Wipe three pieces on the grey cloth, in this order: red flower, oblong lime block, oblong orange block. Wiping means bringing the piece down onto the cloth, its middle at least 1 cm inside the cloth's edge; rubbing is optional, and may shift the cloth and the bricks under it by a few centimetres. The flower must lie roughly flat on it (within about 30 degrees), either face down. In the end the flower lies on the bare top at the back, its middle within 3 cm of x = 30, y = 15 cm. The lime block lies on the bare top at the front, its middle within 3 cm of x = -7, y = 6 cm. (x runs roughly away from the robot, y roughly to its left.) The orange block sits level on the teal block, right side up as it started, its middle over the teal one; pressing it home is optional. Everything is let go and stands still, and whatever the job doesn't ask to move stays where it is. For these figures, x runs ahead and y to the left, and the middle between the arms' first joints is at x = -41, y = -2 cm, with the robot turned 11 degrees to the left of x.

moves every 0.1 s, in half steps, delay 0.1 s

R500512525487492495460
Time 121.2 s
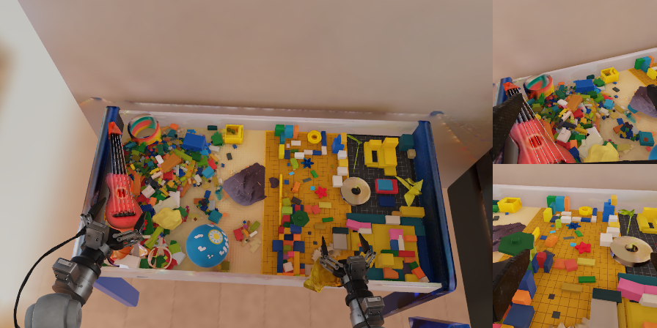C564 R570787335492528596600499509101e583763174 L435751344531530590594500467100e415758189

R499524547473484492460
R504514564472482487460
R506516565472482487475e592532617
R503520566472482489487e598518629
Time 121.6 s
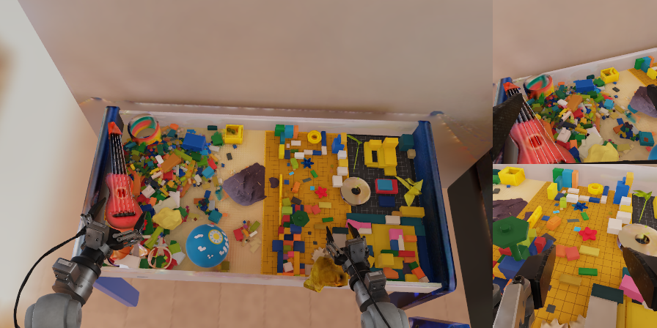C564 R570794346482551584597495523052e603764194 L435751344531530590594500467100e415758189

R503522566470480487494
R501524566470480487500
R511534560467480482500e699334695
R513536560467480482500e627340687
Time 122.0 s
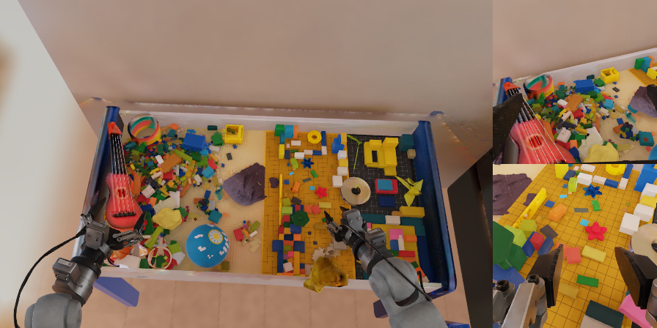C564 R569798356476567570593497535048e627752220 L435751344531530590594500467100e415758189

R515532561469480483500
R515518542482488490500
R517516541482490490500e517414598
R510522535479490491500e507406604
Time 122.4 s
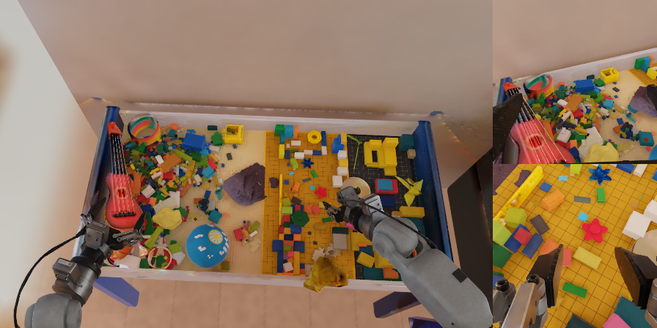C564 R569803364474579555589498546048e640730247 L435751344531530590594500467100e415758189

R515514542482490488500
R517508533490494491500
R510512521491494494500
R508518512489496495500
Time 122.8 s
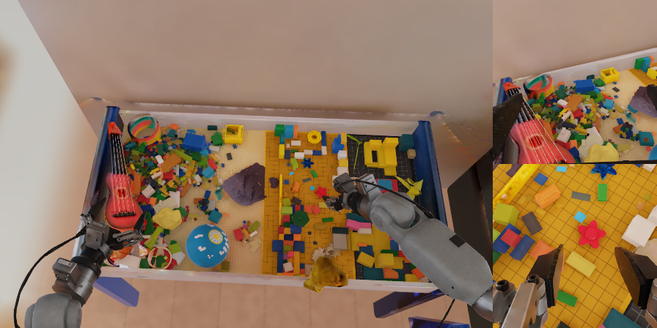C564 R570806370475585546586498552048e640717262 L435751344531530590594500467100e415758189

R505514515489496495500
R507512514491496496500
R508512512493496496500
R508512510493496496500
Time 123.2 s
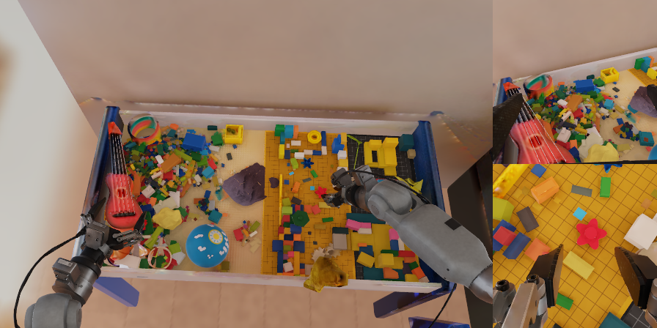C564 R570809372475589538584500555048e637711271 L435751344531530590594500467100e415758189

R506512512493496496500e483468537
R506508510495498497500
R507504506
R504502501
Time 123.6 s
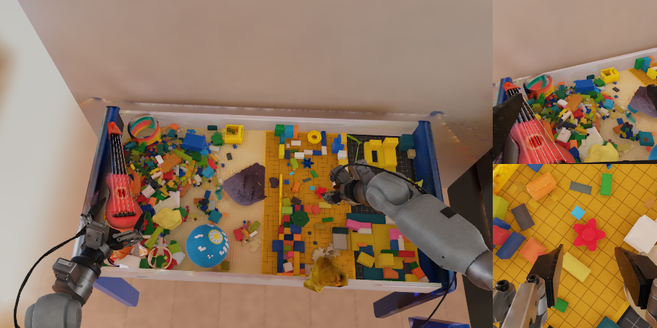C564 R570810373476590535583500556048e635708275 L435751344531530590594500467100e415758189

hold
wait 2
R495526513
R488554524
R490550516
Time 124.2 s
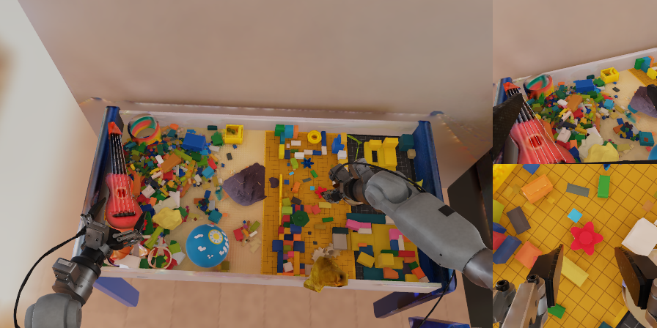C564 R568814376475590536583500556048e633708277 L435751344531530590594500467100e415758189

R499542506e481492529
R498536510e479486530
R502530509
R505520507
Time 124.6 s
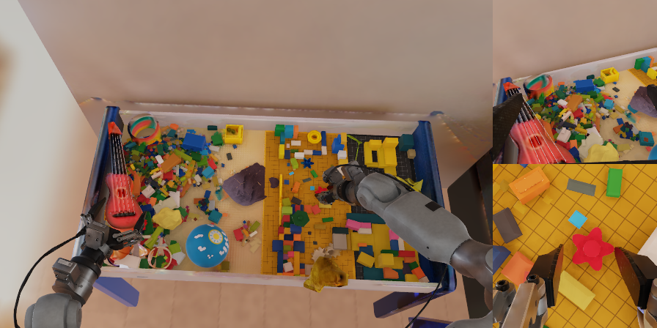C564 R568822378476591535583500556048e629709282 L435751344531530590594500467100e415758189

R502510502500500500460
R500508498500498500460e496492507
R500504498500498500462e497490505
R502504498498500498463
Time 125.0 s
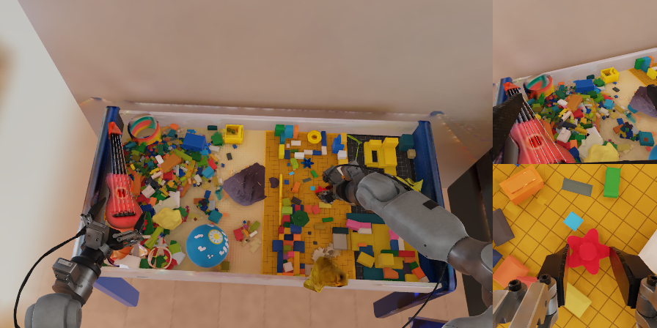C564 R568822378476590535582500557037e628709283 L435751344531530590594500467100e415758189

R500504498500500500463
R500504498500500500463
R500484498
R498462498
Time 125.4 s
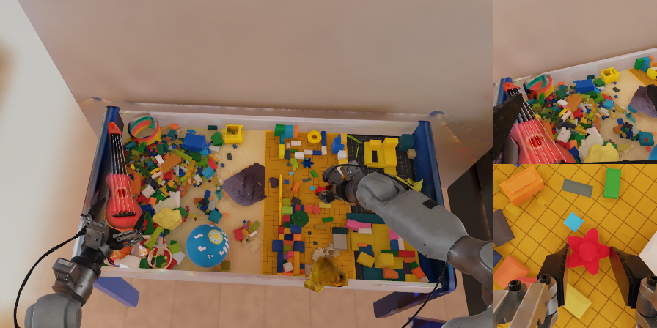C564 R568822378476591535582500557037e628707284 L435751344531530590594500467100e415758189

R463446508
R428442520502502500490e476468532
R407458520e464470543
R420474517502500500490
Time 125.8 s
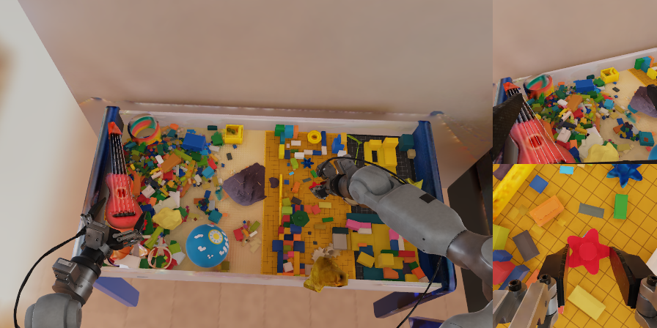C564 R557813380476591535583500555037e625704287 L435751344531530590594500467100e415758189

R433486513
R429488515500502500490
R425492516e451482544
R429494515500502500490e449476544
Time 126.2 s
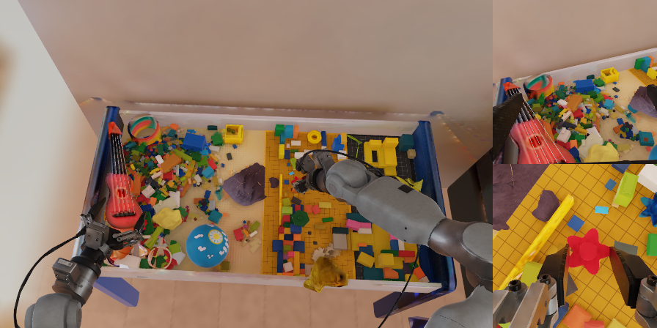C564 R541812382477591535584501554037e616703295 L435751344531530590594500467100e415758189

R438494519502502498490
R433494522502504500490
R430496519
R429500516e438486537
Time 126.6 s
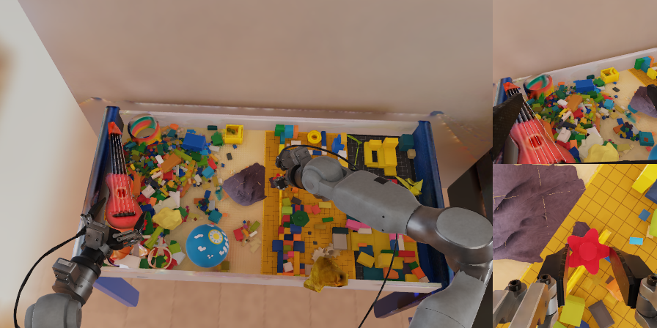C564 R528812385477591535585501552026e606701303 L435751344531530590594500467100e415758189

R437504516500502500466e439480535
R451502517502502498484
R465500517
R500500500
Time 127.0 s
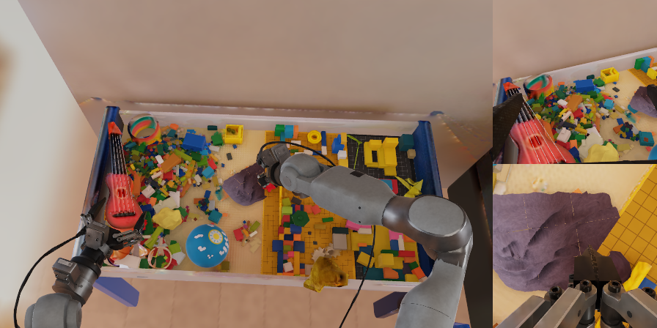C564 R519812387478591536586500552000e599701307 L435751344531530590594500467100e415758189

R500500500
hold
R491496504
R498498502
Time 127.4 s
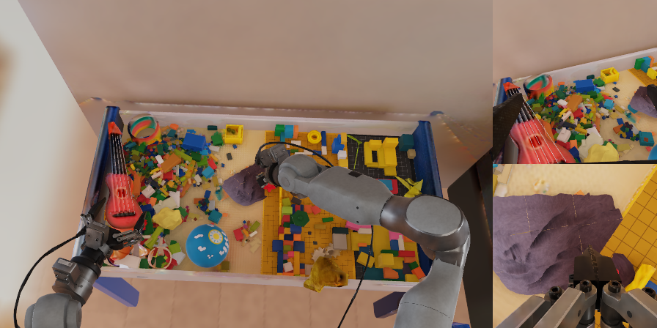C564 R519813387478591536586500552000e598700307 L435751344531530590594500467100e415758189

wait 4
R507496495497488497540
R516492491495474495540
R530488496495470493540
R532488495495472493522e482440508
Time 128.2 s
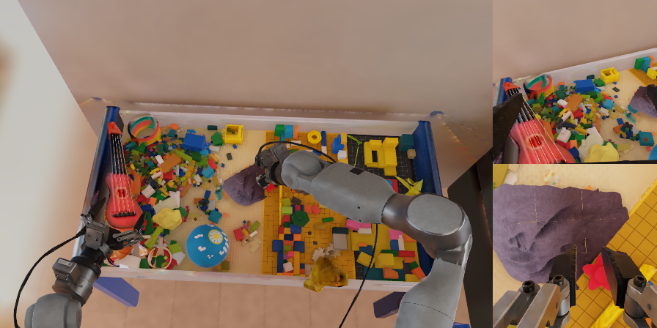C564 R520812385474592530577501564038e598697307 L435751344531530590594500467100e415758189

R530490495495476493509e473438510
R529490498498478491500
R524494501497482493500
R519494498497484495500
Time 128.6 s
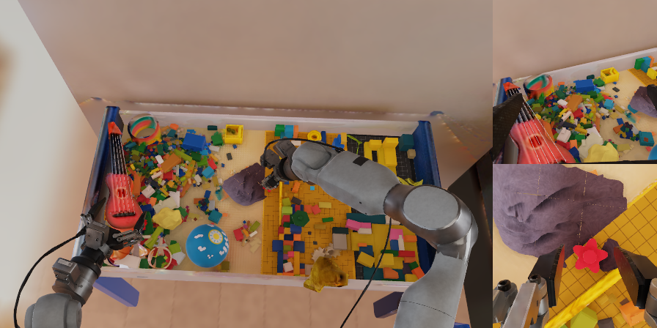C564 R525811383474594522566501575047e594688308 L435751344531530590594500467100e415758189

R517492498497484495500e474464506
R519492498499484496500e470462505
R520494503499486494500
R516498504499494496500
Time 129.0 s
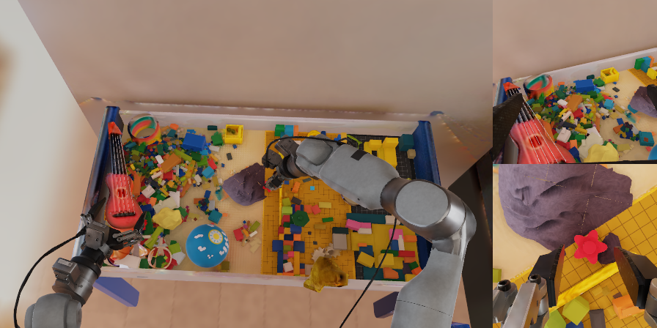C564 R527810382474595517557501582047e591684309 L435751344531530590594500467100e415758189

R505498505
R502498502
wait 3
R498526502510504500500
R491554502518506502500
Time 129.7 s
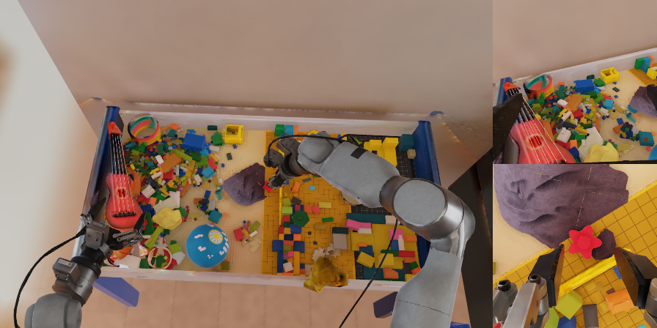C564 R528810385475594522558497581047e591685309 L435751344531530590594500467100e415758189

R485564484509504504500
R487552485
R492528498
R495518503
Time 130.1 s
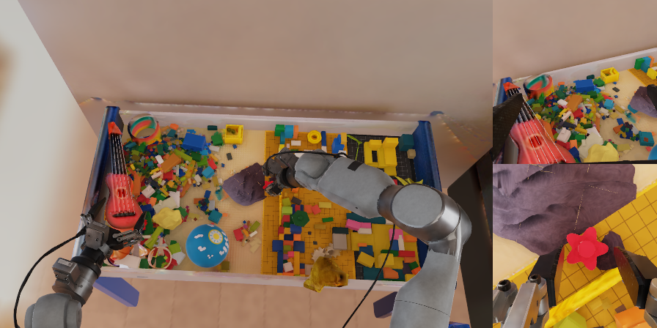C564 R526820383474593526559494580047e591690309 L435751344531530590594500467100e415758189

R495510503502500502460
R498506502502500500460
R498502500500500500463
R498502498500500500463
